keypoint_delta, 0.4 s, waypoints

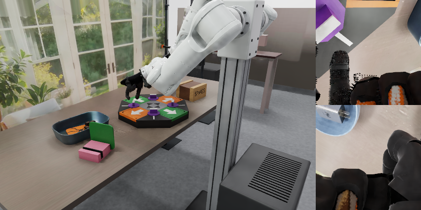R 46 390 1427, 4 98 -19, 73 -16 -66, 0, tips 8 -150 185, 8 -140 173, 0 -131 118, 8 -123 102, 20 -127 101. L -138 461 1226, 3 100 -1, -100 3 -4, 27, tips -30 142 190, -14 167 184, -19 132 96, -3 134 89, 8 132 78. Camera 550, 0 38 92, 100 0 0

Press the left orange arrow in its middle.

R457524469499498491502498497r500500500l500500500 L515473465494500503503500496t501500500i500499500m500500500
